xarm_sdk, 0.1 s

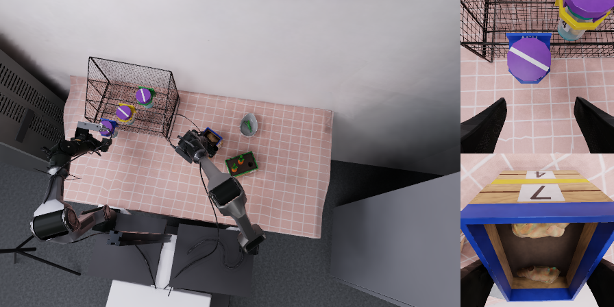R 366 -58 86, 33 -16 -93, 50 87 3, 85. L 294 361 165, 49 -3 -87, -6 -100 0, 75. Camera -6 -209 1212, 29 4 -96, 14 -99 1
right.set_servo_cartesian([366.1, -57.8, 85.7, 178.4, 21.6, 149.4])
right.set_gripper_position(724)
left.set_servo_cartesian([294.3, 360.8, 164.6, 179.9, -29.7, -3.5])
left.set_gripper_position(640)

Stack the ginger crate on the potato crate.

right.set_servo_cartesian([364.1, -58.2, 82.9, 179.1, 21.5, 149.7])
right.set_gripper_position(847)
left.set_servo_cartesian([294.2, 360.6, 164.6, 179.9, -29.7, -3.5])
left.set_gripper_position(644)
